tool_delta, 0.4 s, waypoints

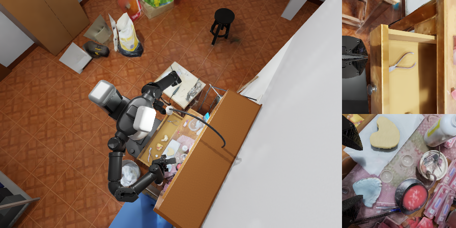R -36 1515 45, 25 97 4, 17 0 -99, 85. L -64 1632 548, 52 77 -36, -57 0 -82, 0. Camera 1705, 0 95 32, 100 0 0

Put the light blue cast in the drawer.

R506545494499502498501 L500500500500500500500
